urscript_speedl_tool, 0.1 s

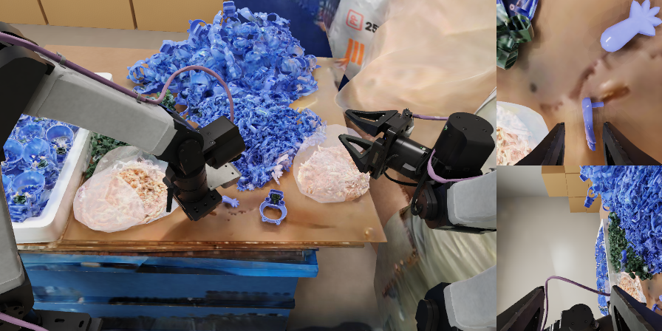R 194 381 498, -71 1 70, -1 100 -2, 48. L -90 558 454, -3 95 32, 66 26 -71, 28. Camera 588, 2 70 72, 100 -3 0

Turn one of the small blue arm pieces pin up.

speedl(in_tool([0.000, 0.000, 0.000, 0.00, 0.00, 0.00]), a=5) # right
rq_move(118) # right
speedl(in_tool([0.002, 0.007, 0.014, 0.00, 0.00, 0.00]), a=5) # left
rq_move(177) # left
